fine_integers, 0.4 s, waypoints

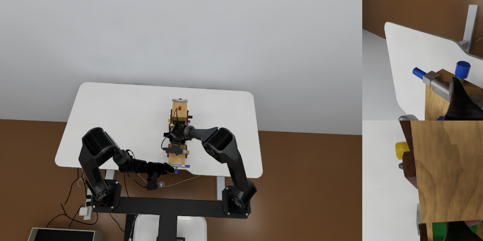R 296 -15 129, 17 -2 -98, 9 100 0, 30. L 114 17 171, 13 -70 -70, 0 70 -71, 29. Camera -146 -27 1200, 47 0 -89, 5 -100 2
29575,-1489,12892,1339,29640,-158,3031,11428,1693,17138,-680,27876,-11617,2906

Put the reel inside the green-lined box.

29609,-1419,12929,1543,29631,-88,4292,11464,1722,17087,-630,27892,-11607,2928
